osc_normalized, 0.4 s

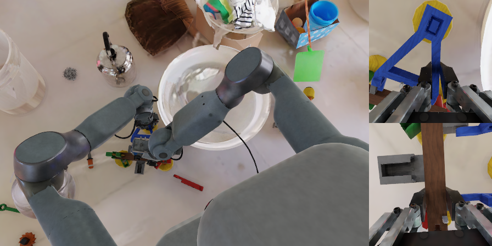R 356 111 107, 13 23 -96, 86 -51 0, 28. L 465 57 132, -2 0 -100, -11 -99 0, 11. Camera 110 68 1198, 28 -14 -95, -44 -90 0

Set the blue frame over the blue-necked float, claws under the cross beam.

[0.000, 0.000, 0.000, 0.000, 0.000, 0.000, 1.00, 0.003, 0.000, -0.055, 0.000, 0.000, 0.000, 1.00]
